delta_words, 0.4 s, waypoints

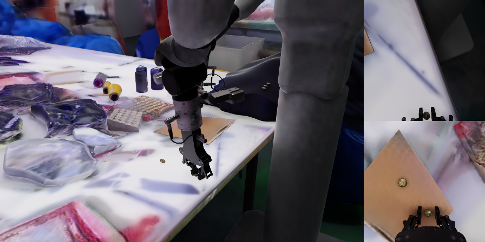R 37 426 1048, -10 99 -4, -30 0 95, 27. L 39 430 697, 15 98 12, 62 0 -79, 17. Camera 442, 0 39 92, 100 0 0

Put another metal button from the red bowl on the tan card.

R up 39 away 18 tipaway 0 close 1 L left 2 down 1 tipleft 1 close 9
